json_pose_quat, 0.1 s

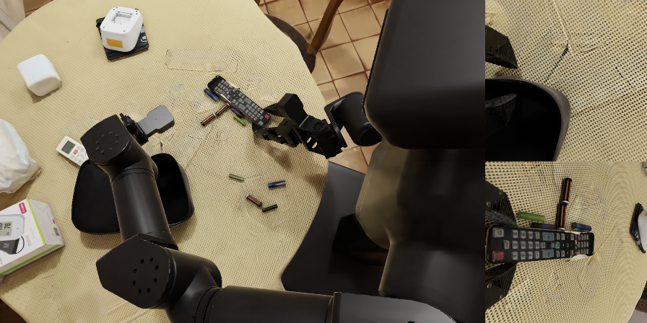R 277 -166 17, 72 -24 -65, -32 -95 0, 49. L 510 91 47, -1 1 -100, -86 52 2, 35. Camera 193 195 955, 9 -23 -97, -93 -36 0
{"right": {"position": [0.277, -0.166, 0.017], "rotation": [0.068, 0.896, -0.145, 0.415], "gripper": 0.049}, "left": {"position": [0.510, 0.091, 0.047], "rotation": [0.003, 0.491, -0.871, -0.010], "gripper": 0.035}}

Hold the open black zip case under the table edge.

{"right": {"rotation": [0.069, 0.896, -0.145, 0.415], "gripper": 0.005}, "left": {"position": [0.509, 0.091, 0.046], "rotation": [0.002, 0.491, -0.871, -0.010], "gripper": 0.030}}
